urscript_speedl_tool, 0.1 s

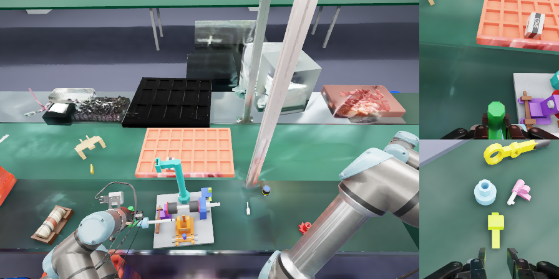R 717 935 524, -20 94 -26, -79 0 61, 32. L -307 837 378, -4 86 51, 99 -1 10, 20. Camera 974, 0 73 68, 100 0 0

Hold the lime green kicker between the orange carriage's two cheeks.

speedl(in_tool([0.014, -0.001, 0.022, 0.00, 0.00, 0.00]), a=5) # right
rq_move(163) # right
speedl(in_tool([0.000, 0.000, 0.000, 0.00, 0.00, 0.00]), a=5) # left
rq_move(255) # left
